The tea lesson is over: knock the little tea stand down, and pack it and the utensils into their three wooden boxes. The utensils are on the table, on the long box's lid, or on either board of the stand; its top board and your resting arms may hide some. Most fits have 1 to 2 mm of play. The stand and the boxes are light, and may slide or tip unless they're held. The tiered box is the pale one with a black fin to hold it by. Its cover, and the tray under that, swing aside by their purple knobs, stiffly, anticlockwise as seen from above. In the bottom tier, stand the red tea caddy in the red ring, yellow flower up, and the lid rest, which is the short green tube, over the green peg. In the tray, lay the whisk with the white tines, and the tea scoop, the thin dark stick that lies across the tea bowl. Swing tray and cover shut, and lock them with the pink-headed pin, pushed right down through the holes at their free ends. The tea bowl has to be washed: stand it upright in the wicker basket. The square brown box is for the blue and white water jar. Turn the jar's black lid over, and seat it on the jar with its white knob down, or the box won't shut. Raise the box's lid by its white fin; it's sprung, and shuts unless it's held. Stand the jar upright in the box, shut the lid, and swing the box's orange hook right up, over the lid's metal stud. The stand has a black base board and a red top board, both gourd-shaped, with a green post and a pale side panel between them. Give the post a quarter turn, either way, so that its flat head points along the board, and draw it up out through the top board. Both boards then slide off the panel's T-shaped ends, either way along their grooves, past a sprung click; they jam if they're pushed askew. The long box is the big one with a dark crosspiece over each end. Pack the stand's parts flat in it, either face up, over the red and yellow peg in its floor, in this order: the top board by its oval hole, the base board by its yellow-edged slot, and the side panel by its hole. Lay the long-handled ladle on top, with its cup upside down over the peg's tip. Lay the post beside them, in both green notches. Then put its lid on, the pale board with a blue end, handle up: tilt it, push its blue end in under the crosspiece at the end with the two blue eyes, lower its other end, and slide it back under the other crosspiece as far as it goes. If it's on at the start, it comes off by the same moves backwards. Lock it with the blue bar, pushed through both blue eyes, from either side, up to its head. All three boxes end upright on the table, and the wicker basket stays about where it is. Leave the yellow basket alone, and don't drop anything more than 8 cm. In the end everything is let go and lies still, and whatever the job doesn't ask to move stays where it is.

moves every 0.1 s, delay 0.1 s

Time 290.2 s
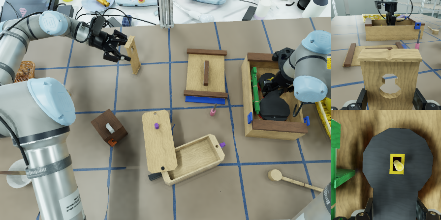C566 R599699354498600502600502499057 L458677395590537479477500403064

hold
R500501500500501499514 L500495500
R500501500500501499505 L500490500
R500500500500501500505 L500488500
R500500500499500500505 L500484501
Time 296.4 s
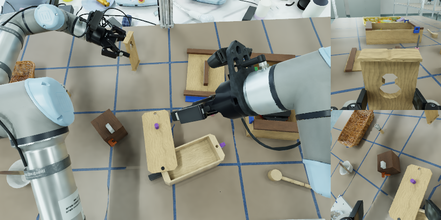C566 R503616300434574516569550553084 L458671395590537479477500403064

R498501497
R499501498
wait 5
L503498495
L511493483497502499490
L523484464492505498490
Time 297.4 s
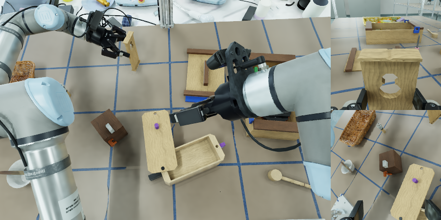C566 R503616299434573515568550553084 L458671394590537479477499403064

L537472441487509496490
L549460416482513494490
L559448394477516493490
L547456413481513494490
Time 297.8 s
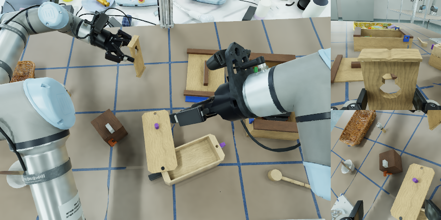C566 R503616299434573515568550553084 L466666382590532470471491405064

L550446401478514494490
L550436391476515493490
L539447411480512494490
L541437399477513493490
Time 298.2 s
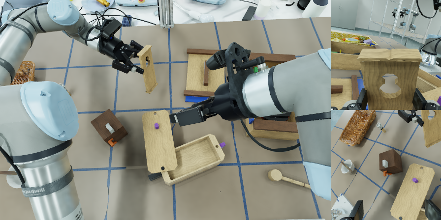C566 R503616299434573515568550553084 L479653358587520454459476412064

L539429393475514493490
L530442414480511494490
L529435409479512494490
L526433411479511494490
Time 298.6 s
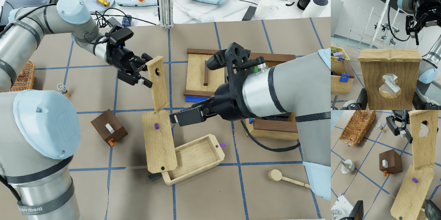C566 R503616299434573515568550553084 L488638335582505443448462423064

L524431413479511494490
L521436422480510494490
L515449440485508495490
L510466460490505497490
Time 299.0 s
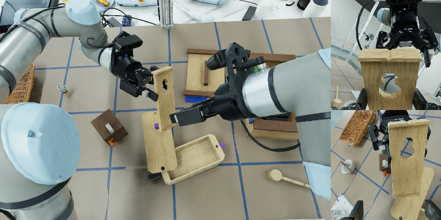C566 R503616299434573515568550553084 L494623314576490436440453435064

L505480477494503498490
L503489488497501499490
L501494494
L501497497
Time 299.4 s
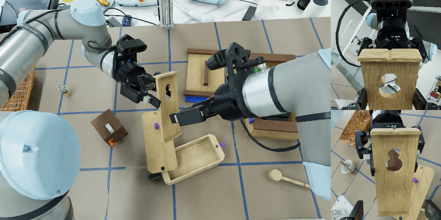C566 R503616299434573515568550553084 L496617307574484434437450441064

L500498498
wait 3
R497504501
R494508502
R494508502
R492511502
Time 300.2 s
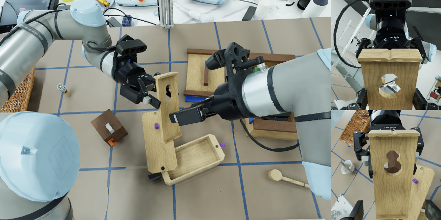C566 R502616300434573515568550553084 L496616306574484435437450441064

R492512502
R492511502
R492511501
R492511501
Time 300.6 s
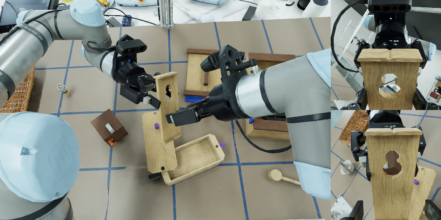C566 R500619300434573515568550553084 L496616306574484435437450441064

R492511501
R492510501
R493509501
R493509501
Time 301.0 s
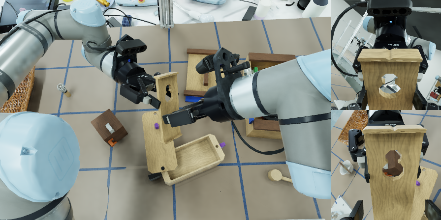C566 R498621301434573515568550553084 L496616306574484435437450441064

R495507501
R496507501
R496506500
R496506500
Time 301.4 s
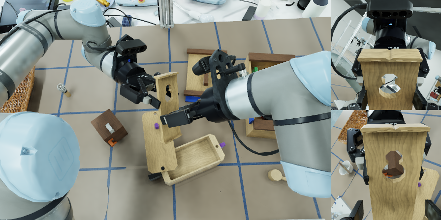C566 R497622301434573515568550553084 L496616306574484435437450441064

R496506500
R496506500
R497505500
R497505500
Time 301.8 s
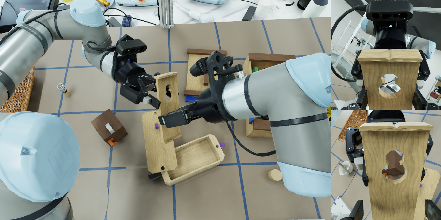C566 R496623301434573515568550553084 L496616306574484435437450441064

R497505500
R497505500
R497505500
R497505500
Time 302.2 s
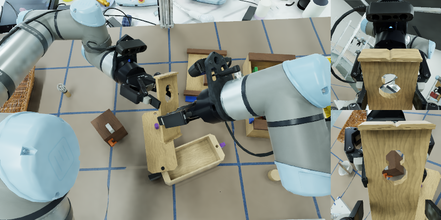C566 R495624301434573515568550553084 L496616306574484435437450441064

R497505500
R497505500
R498504500
R499504500
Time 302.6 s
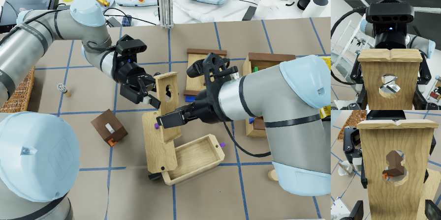C566 R494625301434573515568550553084 L496616306574484435437450441064

R499503500
R500502500500500500460
R501501499500500500460
R501501499500500500460
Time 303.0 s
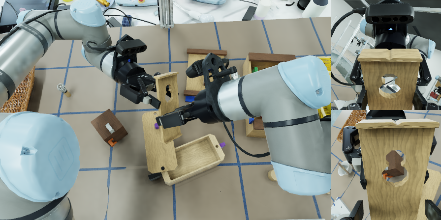C566 R494625301434573515568550553084 L496616306574484435437450441064

hold
R501500499500500500460
R501501500500500500460
R501501500500500500460
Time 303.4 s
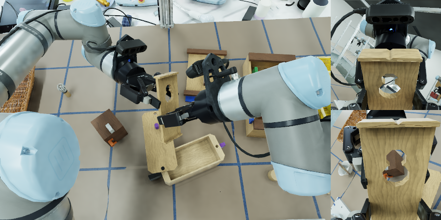C566 R494625301434573515568550553064 L496616306574484435437450441064

R501501500500500500460
hold
hold
L500500500500501500524
L500500500500501500524
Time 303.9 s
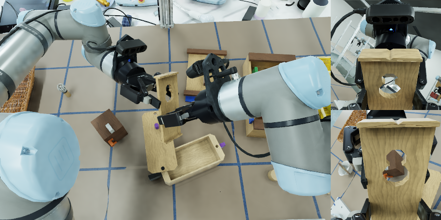C566 R494625301433573516568550553064 L496616307574484435437450441064

L500500500500501500524
L500500499500500500524
L500500499500500500517
hold
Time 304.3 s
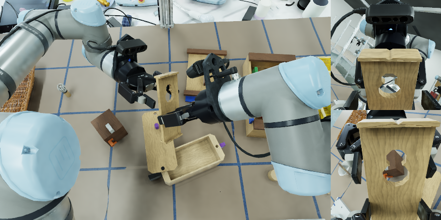C566 R494625301433573516568550553064 L496616307574484434437450441087

hold
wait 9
L487503513
L463508536
L449511547
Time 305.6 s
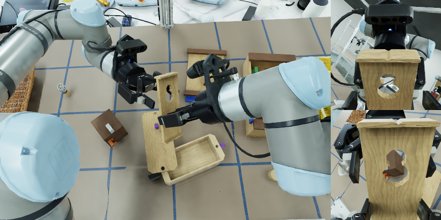C566 R494625301434573515568550553064 L495616307574484434437450441088

L455510541
L467508529
L480505516
L490503508
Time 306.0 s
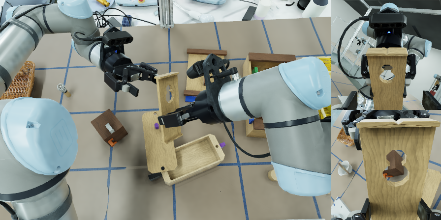C566 R494625301434573515568550553064 L485618316574484434437450441088

L495502504
L497501503
L498501502
L499501501
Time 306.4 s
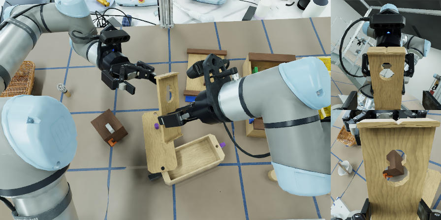C566 R494625301434573515568550553064 L484619318574484434437450441088

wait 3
R505503507498501498490
R518512527495505494490
R541527555489510487490
R571545584483516480490
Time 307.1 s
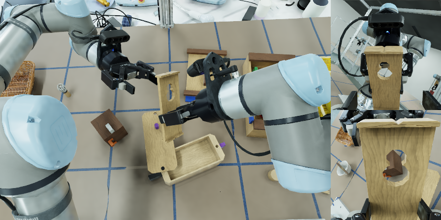C566 R496626303435575515570550552064 L483619318574484434437450441088

R564541574485514482490
R591554588480518477490
R572542564484513483490
R601556575479516478490
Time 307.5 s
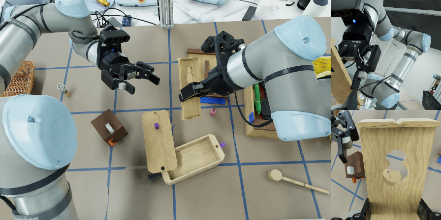C566 R512636323450586512583544536064 L483619318574484434437450441088

R580544555483512483490
R612558563477515478490
R589545546481511483490
R619557550475513479490
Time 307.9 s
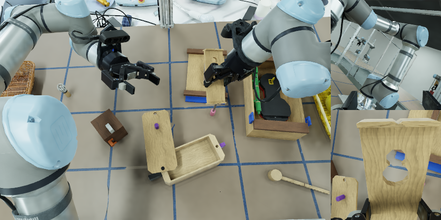C566 R533648338465594503592533519064 L483619318574484434437450441088

R593544535481510484490
R619554535475511481490
R591541524481508485490
R611548521476508484490
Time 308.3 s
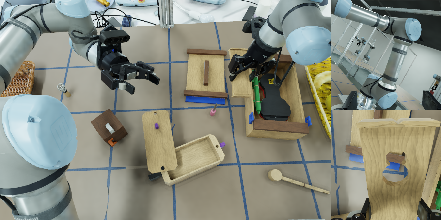C566 R558660349480597488598521505064 L483619318574484434437450441088

R618549515475507484490
R596539510479506487490
R591537505480505488490
R570528502485503491490
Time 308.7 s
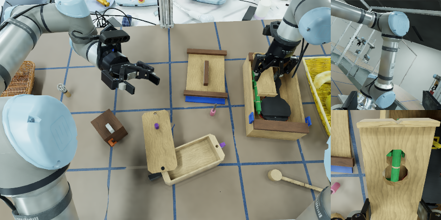C566 R584671354491595471600508496064 L483619318574484434437450441088

R549520500489502494490
R531513500493501497490
R517507500496501498490
R508504500
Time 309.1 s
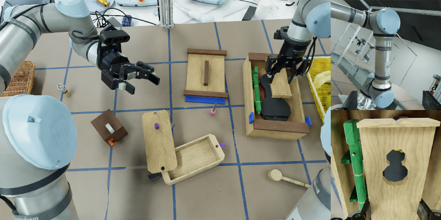C566 R597676354496592461600502494064 L483619318574484434437450441088

R504502499
R502501499
hold
hold
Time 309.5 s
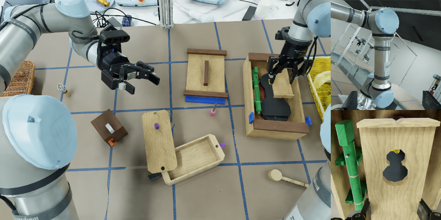C566 R599677354497592460600501493064 L483619318574484434437450441088

hold
R501507500
R502513500
R503518500
R502517499
R502519499
R502520499
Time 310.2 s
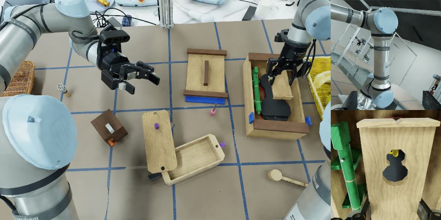C566 R599680354497592460600501493064 L483619318574484434437450441088

R503522499
R502518499
R502519500
R501520500
